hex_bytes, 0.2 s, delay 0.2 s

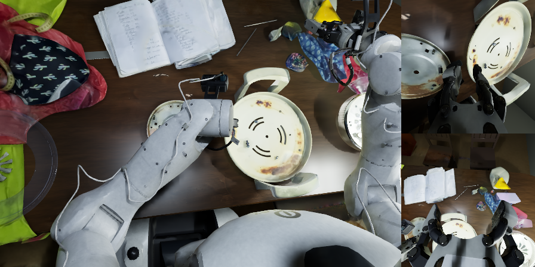R 431 535 431, -15 56 82, 98 -2 20, 120. L 237 774 227, 41 88 23, 91 -40 -8, 23. Camera 858, 21 95 24, 98 -22 0

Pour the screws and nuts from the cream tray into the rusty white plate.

8008008008008008000007EA7FF8367E77E77FFD14
